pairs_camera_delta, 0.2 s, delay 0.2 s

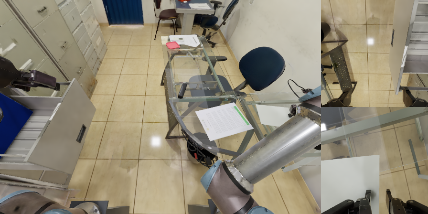R 863 57 849, -1 58 81, 97 20 -13, 28. L -368 -61 413, 0 14 99, -100 0 0, 88. Camera 732, 1 -58 -81

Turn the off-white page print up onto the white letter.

R: position x=-1 y=+3 z=+5 rotation rx=-0.1 ry=-0.1 rz=+0.0 grip=+1
